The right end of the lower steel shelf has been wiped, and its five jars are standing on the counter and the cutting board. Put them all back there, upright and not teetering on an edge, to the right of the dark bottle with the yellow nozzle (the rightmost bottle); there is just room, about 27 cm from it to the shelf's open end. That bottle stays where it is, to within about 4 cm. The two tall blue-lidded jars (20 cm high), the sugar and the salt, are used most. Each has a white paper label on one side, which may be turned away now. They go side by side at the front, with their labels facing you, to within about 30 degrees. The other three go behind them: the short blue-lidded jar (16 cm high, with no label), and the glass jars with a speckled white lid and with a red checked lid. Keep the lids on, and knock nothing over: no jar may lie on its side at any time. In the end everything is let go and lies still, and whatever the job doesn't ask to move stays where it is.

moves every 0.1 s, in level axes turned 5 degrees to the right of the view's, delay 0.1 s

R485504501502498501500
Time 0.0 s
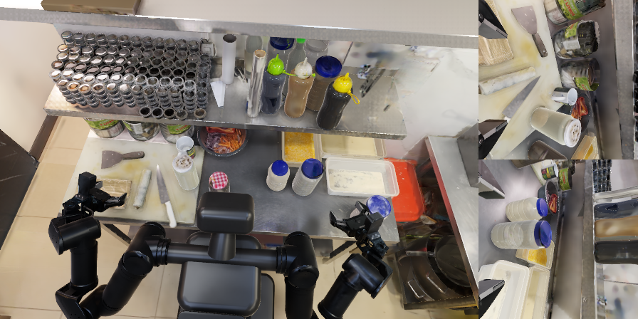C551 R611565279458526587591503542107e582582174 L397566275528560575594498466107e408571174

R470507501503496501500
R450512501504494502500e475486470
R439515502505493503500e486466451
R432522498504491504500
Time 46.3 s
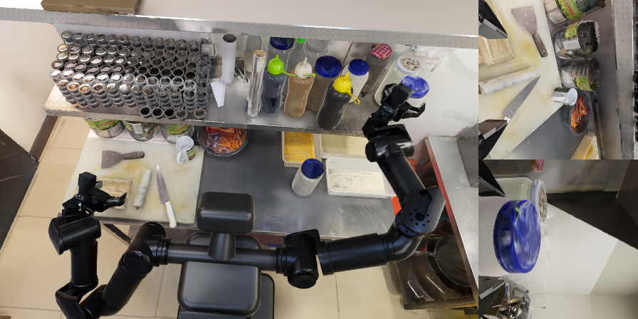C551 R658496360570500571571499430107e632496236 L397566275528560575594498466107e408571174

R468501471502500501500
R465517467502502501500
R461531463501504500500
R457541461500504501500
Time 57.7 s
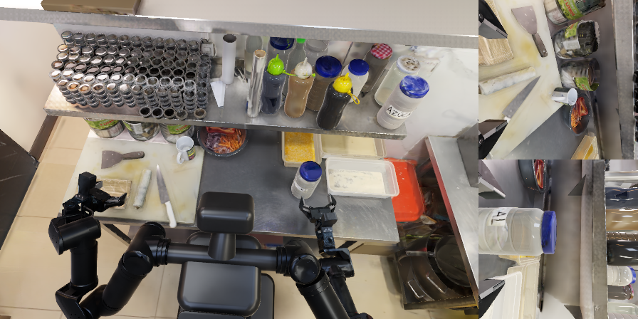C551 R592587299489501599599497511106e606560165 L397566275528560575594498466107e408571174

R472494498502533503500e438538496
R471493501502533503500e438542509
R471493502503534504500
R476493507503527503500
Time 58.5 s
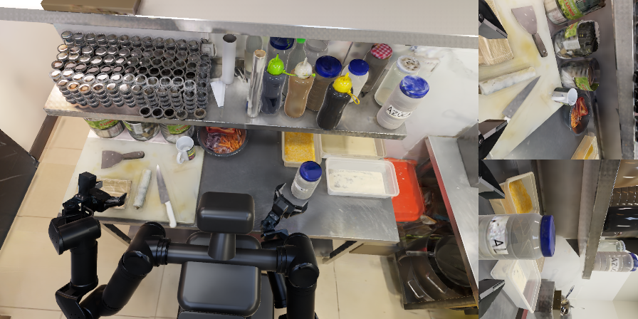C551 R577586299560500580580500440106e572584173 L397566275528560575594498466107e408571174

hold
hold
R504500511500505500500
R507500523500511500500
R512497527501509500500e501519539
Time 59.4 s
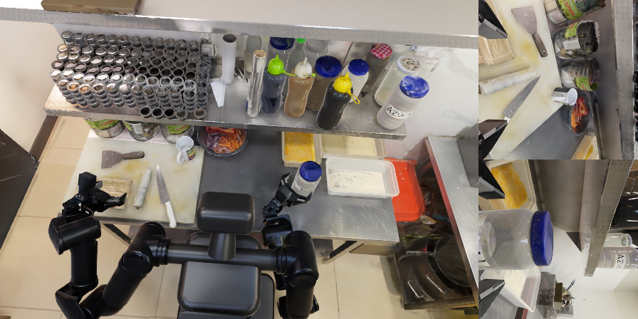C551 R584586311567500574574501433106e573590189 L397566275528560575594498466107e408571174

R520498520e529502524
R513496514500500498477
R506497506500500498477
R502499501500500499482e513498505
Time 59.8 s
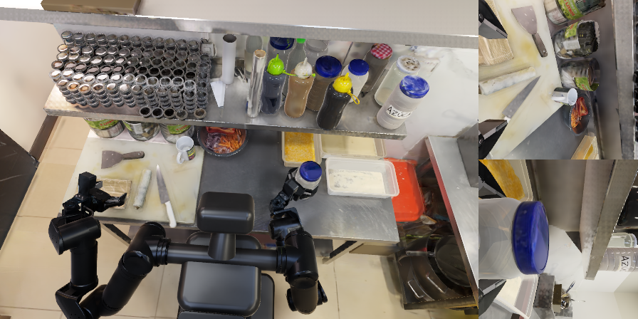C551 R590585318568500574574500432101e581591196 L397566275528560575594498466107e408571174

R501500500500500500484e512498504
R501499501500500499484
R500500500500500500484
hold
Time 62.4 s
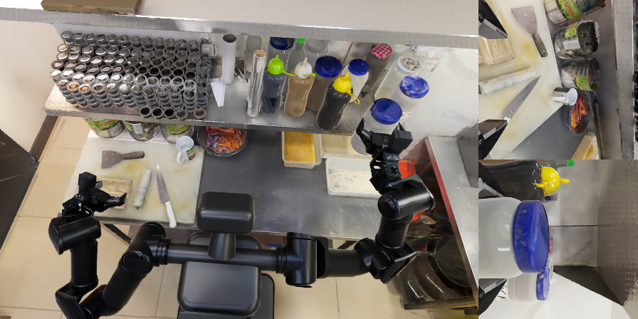C551 R624493328505500600600500495100e631552229 L397566275528560575594498466107e408571174

R501497499
R500496499
R501495499
R500496499
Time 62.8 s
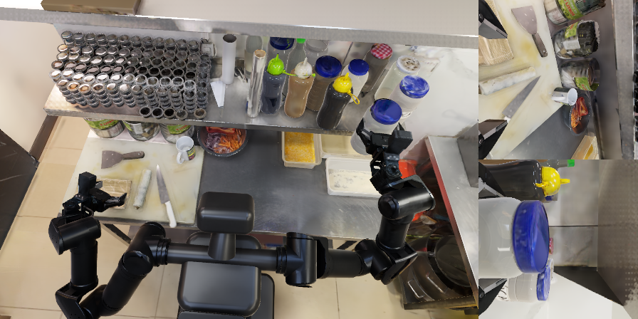C551 R624493328505500600600500495100e631552228 L397566275528560575594498466107e408571174

R500497499
R500498499
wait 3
R502498514500497500490
R505496528500494500490
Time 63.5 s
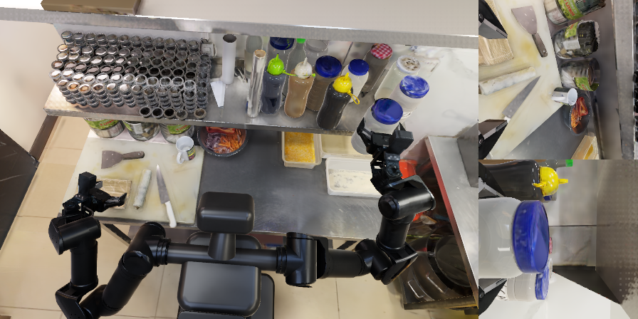C551 R624492329504499600600500496100e631551228 L397566275528560575594498466107e408571174

R507500546499494500490
R504504557499495500490
R499511560498501500490
R495513557498506499490
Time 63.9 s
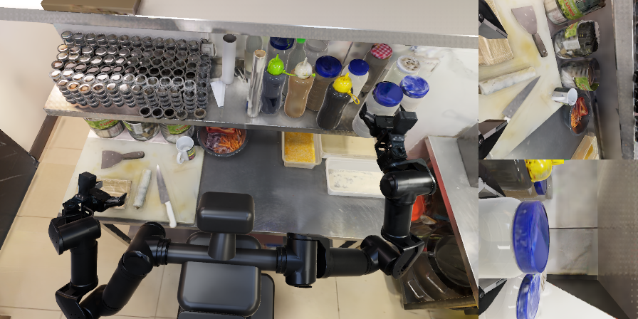C551 R626491347498499600600501502100e634543231 L397566275528560575594498466107e408571174

R493511543499506499490
R495507530500505500490
R497507516
R497510507
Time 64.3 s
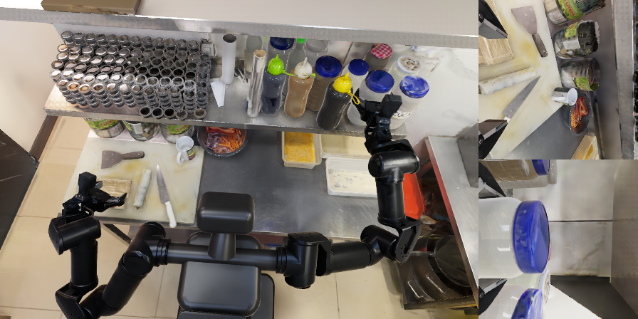C551 R624496363506500600600500494100e633539239 L397566275528560575594498466107e408571174

R499508502500500500514
R499507501499500500507
R498502500500500499506
R497507501
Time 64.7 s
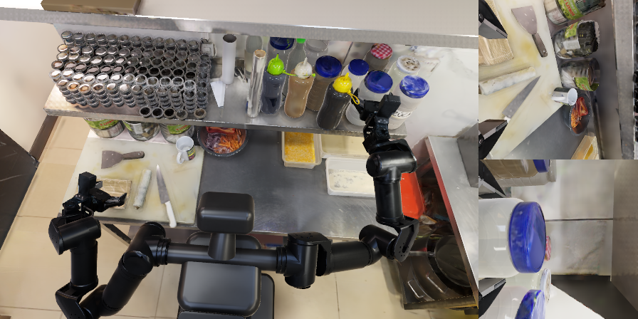C551 R625497364507498600600501493105e632540239 L397566275528560575594498466107e408571174

R497507501
R497508501
R497506501
R498505501
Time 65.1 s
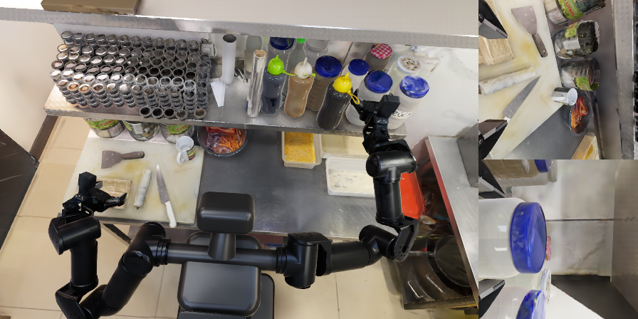C551 R625497364507499600600500493106e632540239 L397566275528560575594498466107e408571174

R499503500
hold
hold
hold
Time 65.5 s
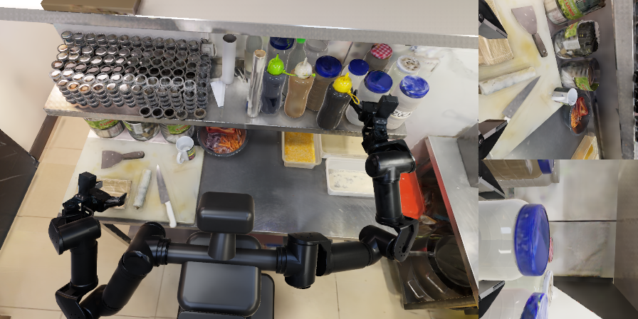C551 R624498364507500600600500493106e632540238 L397566275528560575594498466107e408571174

hold
R499499487
R498499474
R499500466
R499503463
R499508454
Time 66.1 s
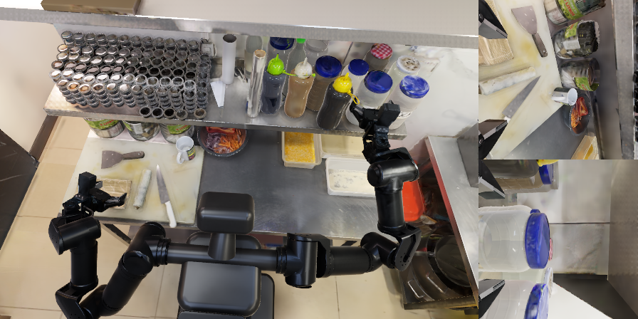C551 R623497353506499600600499494106e633543232 L397566275528560575594498466107e408571174

R498512447
R498514442
R499513440
R500511450
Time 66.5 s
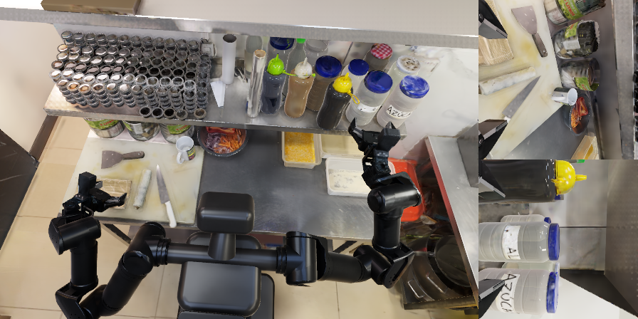C551 R621501332506500600600499494106e630555223 L397566275528560575594498466107e408571174

R501508460
R501504479
R503501493
hold
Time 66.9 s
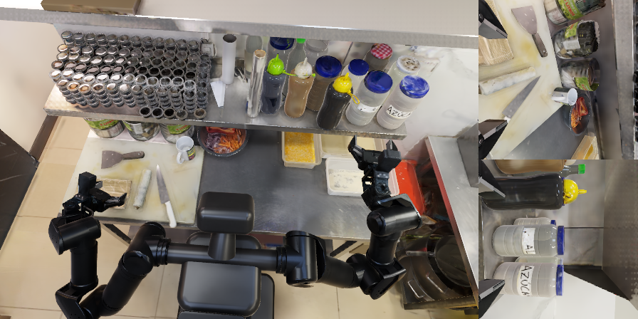C551 R621504319506500600600499494106e626563218 L397566275528560575594498466107e408571174

hold
hold
hold
hold
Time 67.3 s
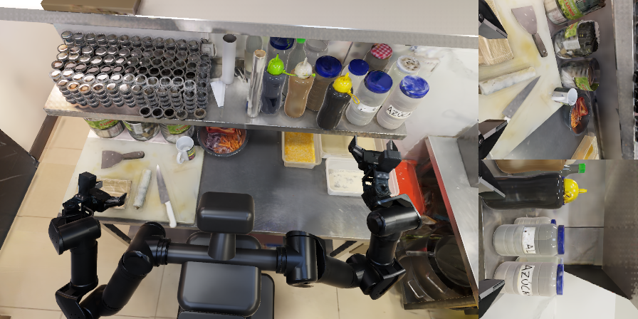C551 R621504319507500600600500493106e626563217 L397566275528560575594498466107e408571174

hold
hold
hold
hold
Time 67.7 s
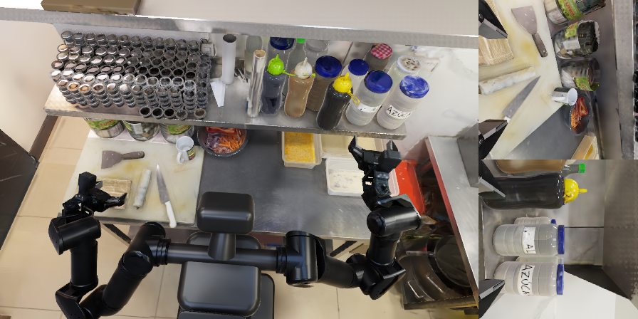C551 R621504319507500600600500493106e626563217 L397566275528560575594498466107e408571174

hold
hold
hold
hold
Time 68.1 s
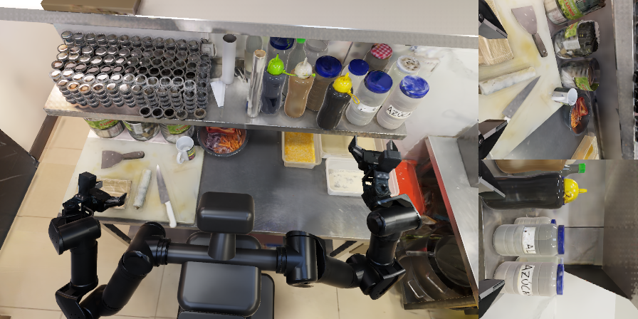C551 R621504319507500600600500493106e626563217 L397566275528560575594498466107e408571174

done
